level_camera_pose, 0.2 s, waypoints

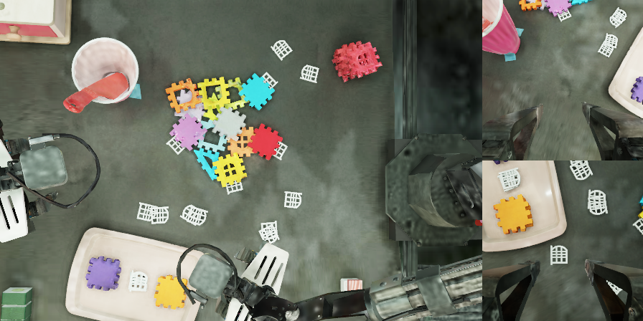R 86 770 -154, -28 95 12, 45 2 89, 51. L -201 736 7, 37 92 11, 30 -1 -95, 51. Camera 840, 13 99 4, 99 -13 0
R522692211472595512545502589051 L450684252537592511530499405051

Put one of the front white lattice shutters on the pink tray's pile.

R521693210473595513545501589051
